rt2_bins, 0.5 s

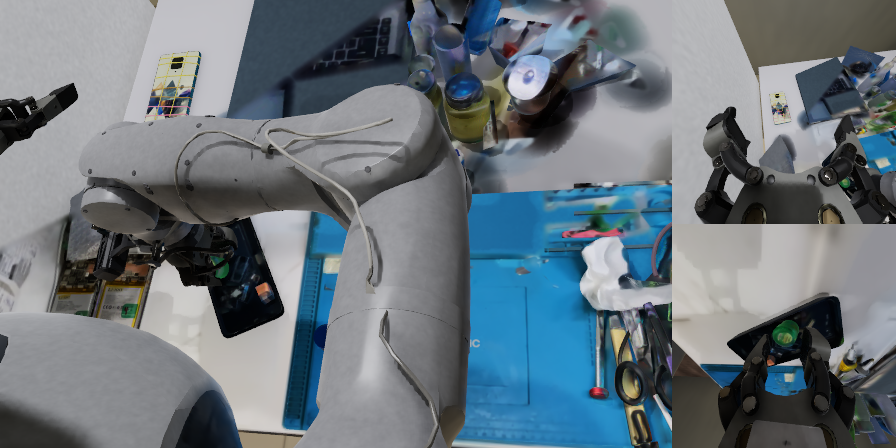R 321 99 34, -1 6 -100, 100 8 -1, 43. L 459 260 273, 93 -17 -34, -17 -99 3, 121. Camera 16 -337 820, 40 30 -86, 13 -95 -27

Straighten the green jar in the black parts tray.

0 127 128 128 114 127 128 212 128 128 128 128 128 128 0
